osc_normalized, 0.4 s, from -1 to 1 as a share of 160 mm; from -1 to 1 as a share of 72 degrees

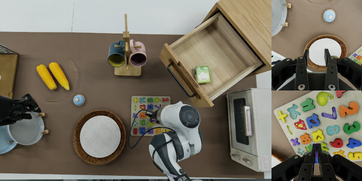R 460 -105 72, -3 22 -97, -32 -92 -20, 8. L 477 358 323, -11 -11 -99, 60 -80 3, 35. Camera 481 -15 859, 15 0 -99, 1 -100 0

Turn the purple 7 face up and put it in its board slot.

[0.099, -0.063, -0.034, -0.114, -0.007, 0.493, 1.00, 0.047, 0.215, 0.090, 0.045, -0.006, -0.111, 0.18]
